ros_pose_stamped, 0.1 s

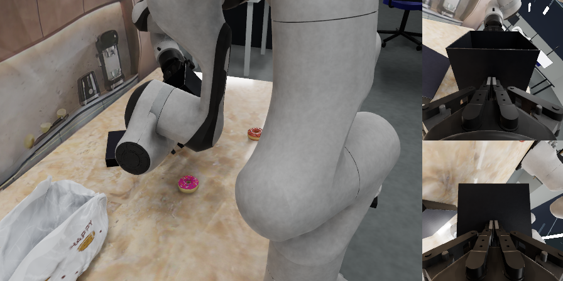R 466 -303 150, -60 76 -26, -69 -32 65, 1. L 388 -130 149, 19 -94 -28, -68 -33 65, 1. Camera -3 623 631, 31 -78 -55, -93 -37 0
right_pose: {position: {x: 0.4664, y: -0.3027, z: 0.1504}, orientation: {x: -0.540, y: 0.580, z: 0.607, w: 0.049}}
right_gripper: {position: 0.0013}
left_pose: {position: {x: 0.3878, y: -0.1301, z: 0.1486}, orientation: {x: 0.761, y: -0.248, z: 0.293, w: 0.523}}
left_gripper: {position: 0.0015}

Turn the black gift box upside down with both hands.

right_pose: {position: {x: 0.4622, y: -0.2971, z: 0.1500}, orientation: {x: -0.478, y: 0.597, z: 0.644, w: 0.017}}
right_gripper: {position: 0.0003}
left_pose: {position: {x: 0.3891, y: -0.1385, z: 0.1495}, orientation: {x: 0.746, y: -0.187, z: 0.280, w: 0.574}}
left_gripper: {position: 0.0003}
